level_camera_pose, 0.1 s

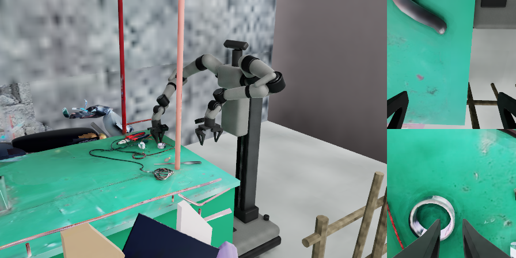R -209 774 1899, 11 98 -18, -83 -1 -56, 21. L 81 676 1657, -2 100 -1, 83 3 56, 89. Camera 817, 0 34 94, 100 0 0
R448693725511598482417499444021 L520669664498600499583503556089

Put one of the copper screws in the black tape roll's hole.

R448689725511598482417499444022 L521669664
